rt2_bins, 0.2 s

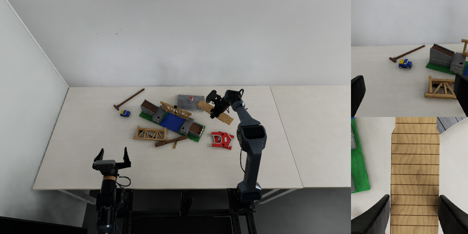R 474 -214 98, 26 21 -94, 76 -64 6, 55. L 183 306 207, 99 6 -14, 6 -100 -6, 100. Camera -170 17 1070, 53 0 -85, -1 -100 -1

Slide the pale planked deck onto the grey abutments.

0 121 140 135 127 124 125 218 128 128 128 128 128 128 0
